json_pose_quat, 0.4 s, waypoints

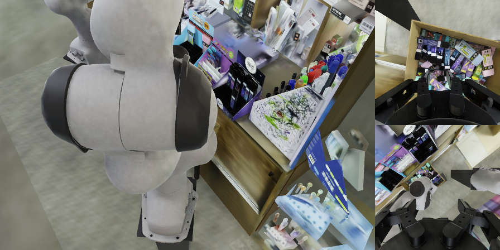R 184 -102 429, -1 -3 -100, -54 -84 3, 85. L 205 -27 -77, -4 -2 -100, -36 93 -1, 35. Camera -125 -739 925, 27 52 -81, 88 -47 0
{"right": {"position": [0.184, -0.102, 0.429], "rotation": [0.015, 0.959, -0.282, 0.000], "gripper": 0.085}, "left": {"position": [0.205, -0.027, -0.077], "rotation": [0.022, 0.182, -0.983, 0.008], "gripper": 0.035}}

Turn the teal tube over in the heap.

{"left": {"position": [0.210, 0.000, -0.152], "rotation": [0.017, 0.186, -0.982, 0.002]}}
